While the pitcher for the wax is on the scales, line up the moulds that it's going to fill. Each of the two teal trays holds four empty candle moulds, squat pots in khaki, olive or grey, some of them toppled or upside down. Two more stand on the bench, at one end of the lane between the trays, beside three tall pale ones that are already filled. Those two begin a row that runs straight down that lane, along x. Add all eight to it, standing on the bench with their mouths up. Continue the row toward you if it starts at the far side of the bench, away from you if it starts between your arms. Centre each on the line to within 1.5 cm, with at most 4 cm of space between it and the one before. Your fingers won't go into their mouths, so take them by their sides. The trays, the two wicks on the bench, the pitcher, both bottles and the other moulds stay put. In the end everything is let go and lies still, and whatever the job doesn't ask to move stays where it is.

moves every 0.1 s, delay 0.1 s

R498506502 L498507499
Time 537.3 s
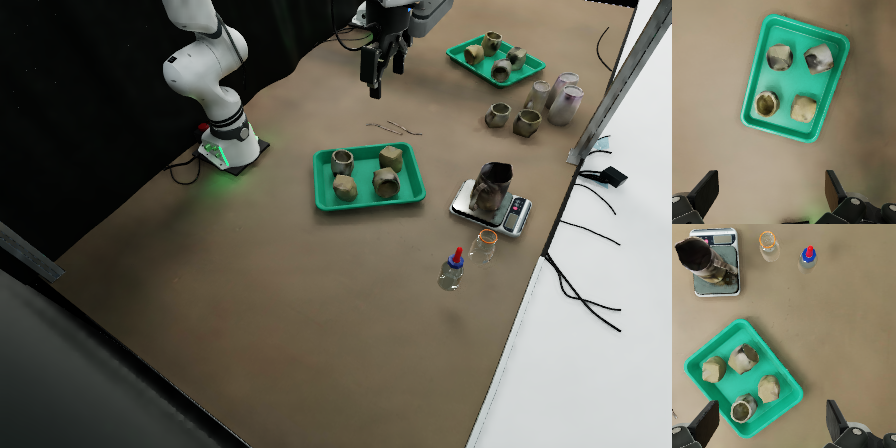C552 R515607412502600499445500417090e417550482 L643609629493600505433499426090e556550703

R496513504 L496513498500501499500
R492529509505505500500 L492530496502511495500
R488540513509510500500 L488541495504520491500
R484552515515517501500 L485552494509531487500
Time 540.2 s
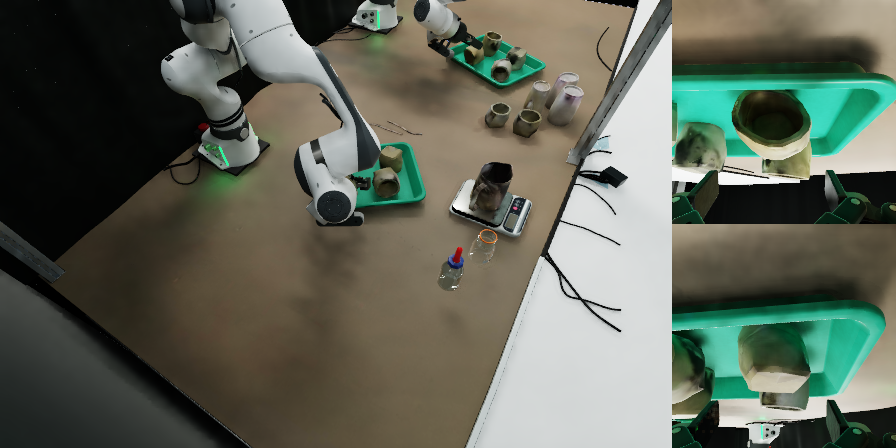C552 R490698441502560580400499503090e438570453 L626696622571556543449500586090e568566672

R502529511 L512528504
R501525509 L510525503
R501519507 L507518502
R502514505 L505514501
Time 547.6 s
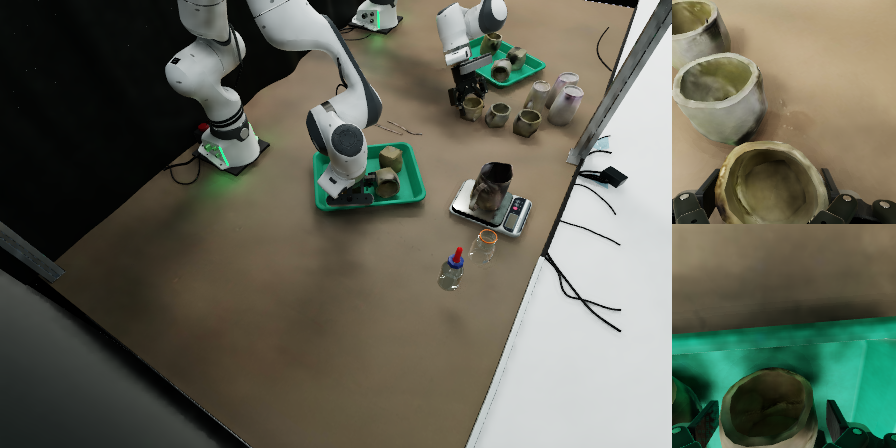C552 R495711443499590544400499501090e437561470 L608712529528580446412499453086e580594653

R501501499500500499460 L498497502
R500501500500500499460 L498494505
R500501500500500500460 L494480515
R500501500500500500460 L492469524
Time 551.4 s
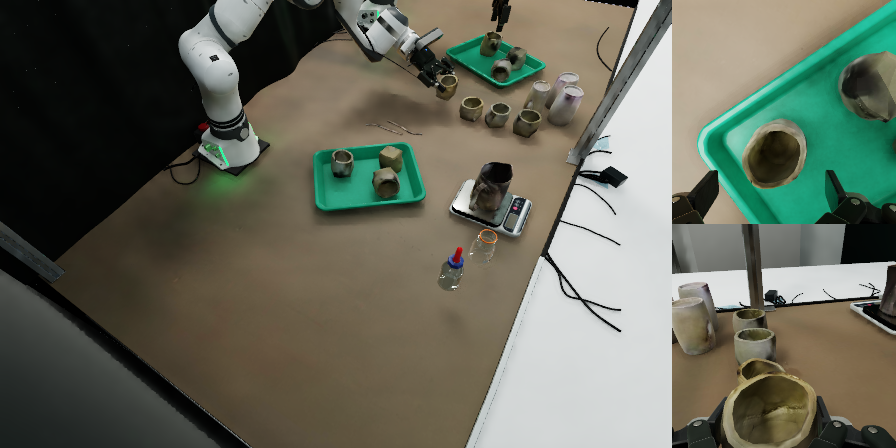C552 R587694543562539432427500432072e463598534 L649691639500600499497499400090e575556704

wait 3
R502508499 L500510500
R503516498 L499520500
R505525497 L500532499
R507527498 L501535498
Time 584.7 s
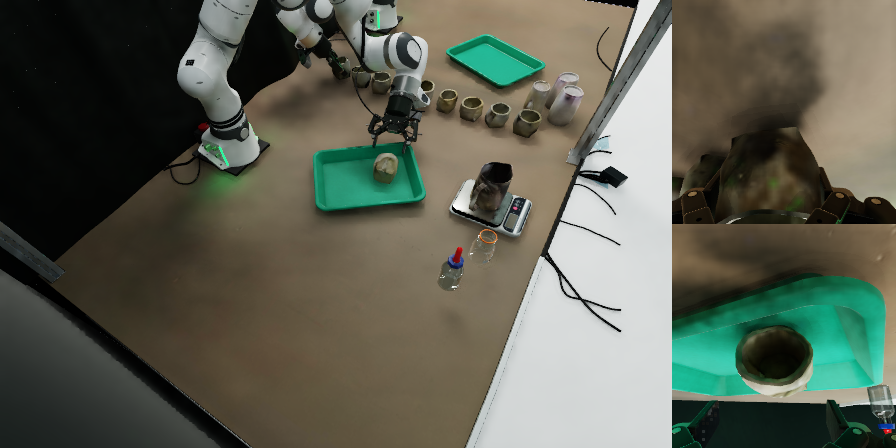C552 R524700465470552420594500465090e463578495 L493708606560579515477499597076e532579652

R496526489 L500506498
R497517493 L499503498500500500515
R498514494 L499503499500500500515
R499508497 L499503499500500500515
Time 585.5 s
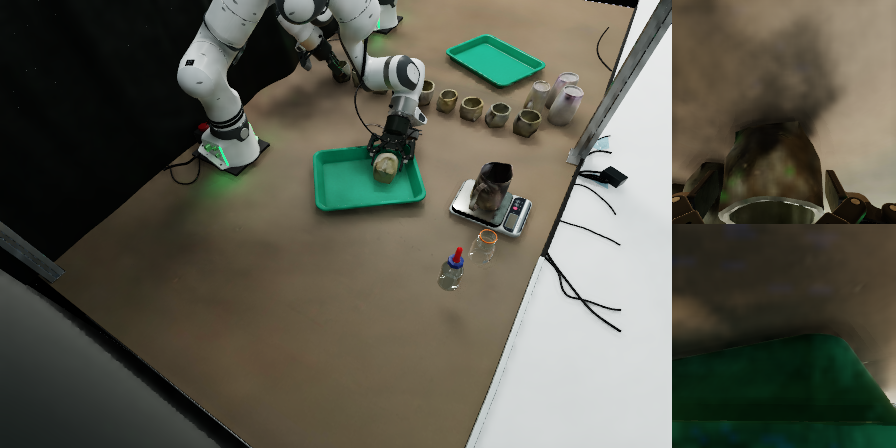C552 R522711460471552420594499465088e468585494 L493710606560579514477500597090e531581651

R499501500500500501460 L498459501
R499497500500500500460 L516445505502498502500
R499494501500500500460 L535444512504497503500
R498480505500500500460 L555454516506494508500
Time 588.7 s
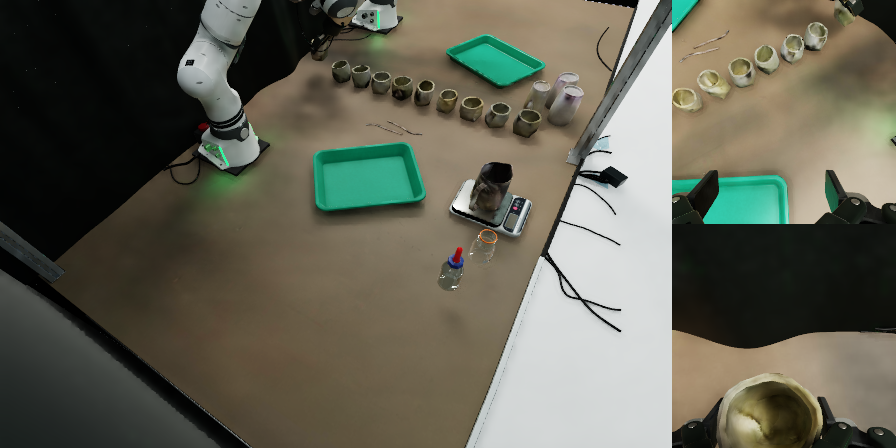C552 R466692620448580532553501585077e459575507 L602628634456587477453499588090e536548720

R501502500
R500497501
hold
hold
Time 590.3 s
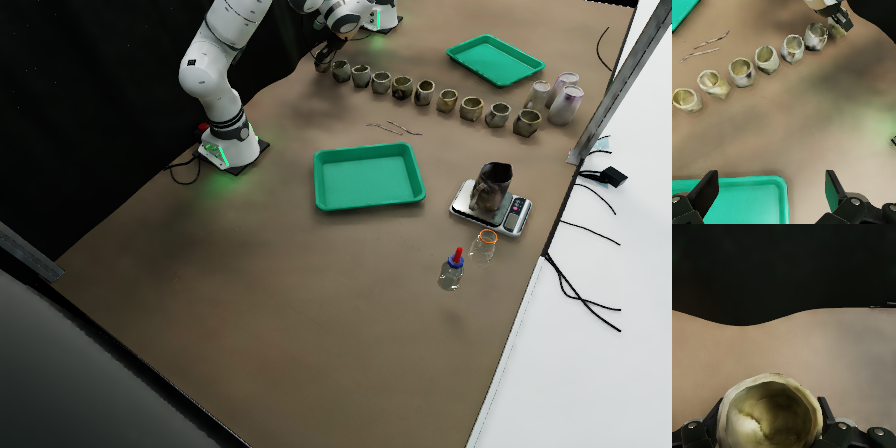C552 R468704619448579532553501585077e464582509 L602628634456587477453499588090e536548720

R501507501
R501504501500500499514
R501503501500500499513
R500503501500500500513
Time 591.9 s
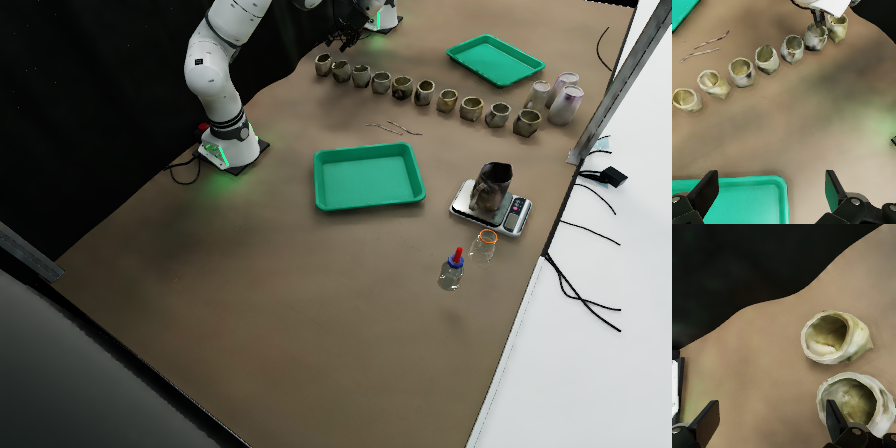C552 R483680595433573486557563553090e461582517 L602628634456587477453499588090e536548720

R521460451487526477500
R511470456501526470500
R505477465508522470500
R507487477513520470500
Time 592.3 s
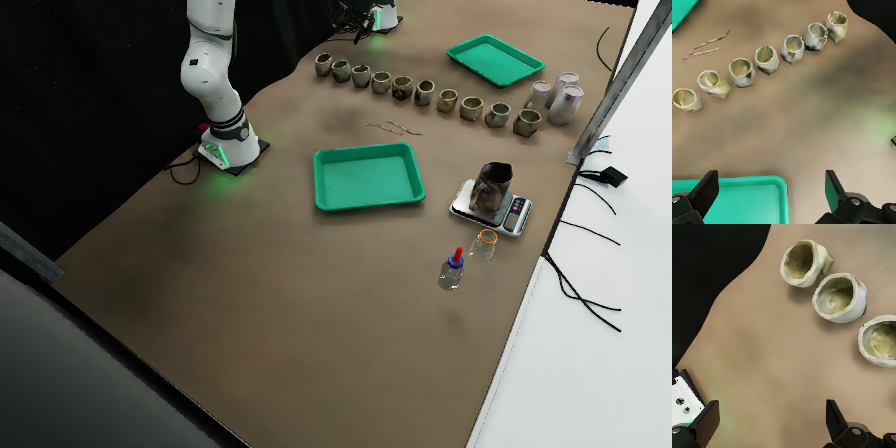C552 R493664577456590496588544518090e439561508 L602628634456587477453499588090e536548720

R506488477514518472500
R506485478514514476500
R508483476513511480500
R507486480508505490500
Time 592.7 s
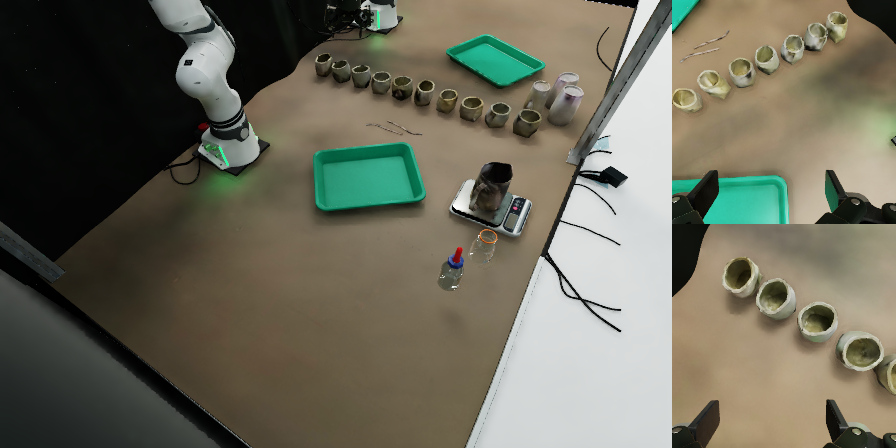C552 R497657567495598521600505499090e400549507 L602628634456587477453499588090e536548720

R505491485503501497500
R503496495
R502498498
hold
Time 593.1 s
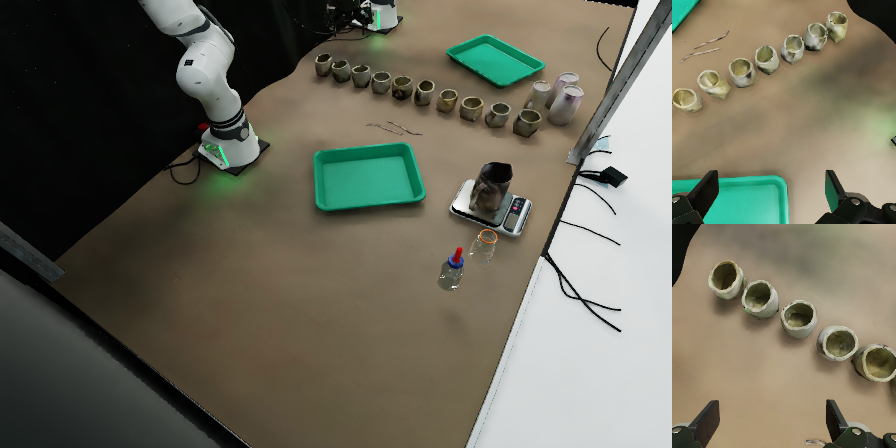C552 R499653562501597526600500496090e392549507 L602628634456587477453499588090e536548720

hold
hold
hold
hold
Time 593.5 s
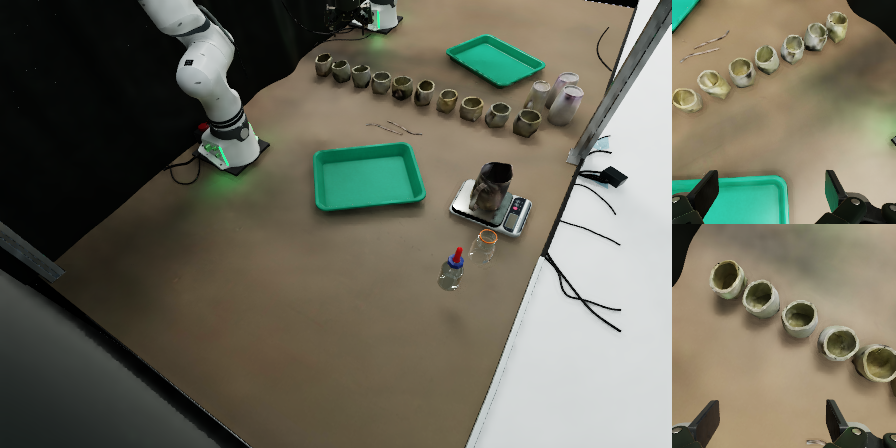C552 R498653562501597525600500496090e391549507 L602628634456587477453499588090e536548720

hold
hold
hold
hold
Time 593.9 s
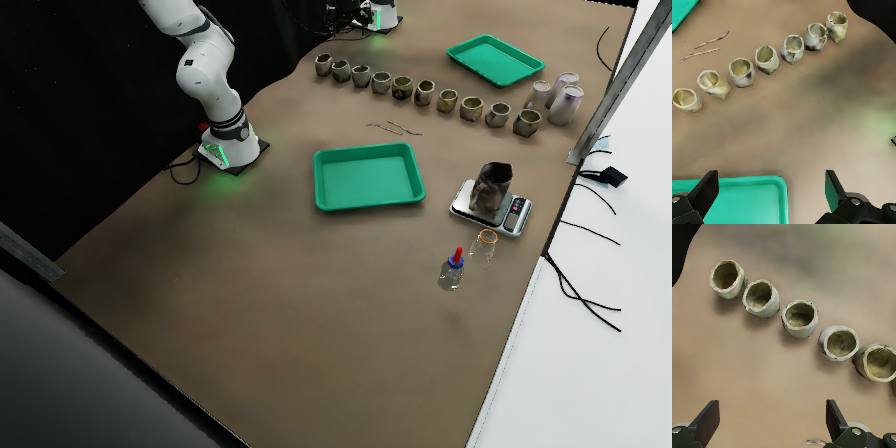C552 R498653562501597525600500496090e391549507 L602628634456587477453499588090e536548720

hold
hold
hold
hold
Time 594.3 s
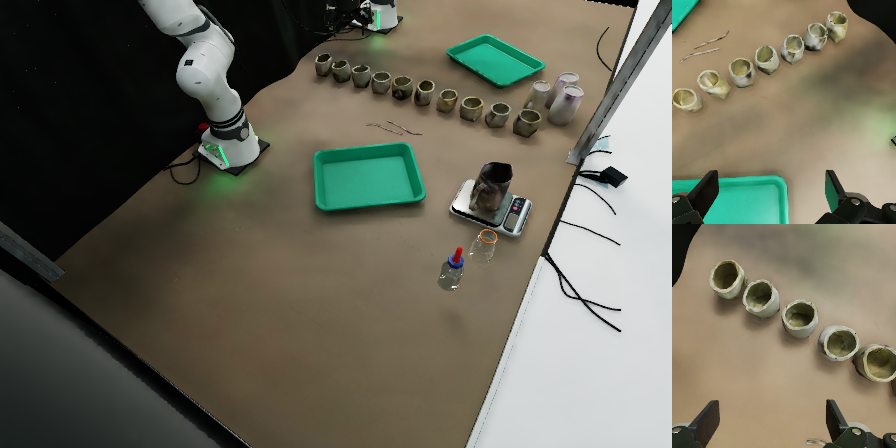C552 R498653562501597525600500496090e391549507 L602628634456587477453499588090e536548720

done
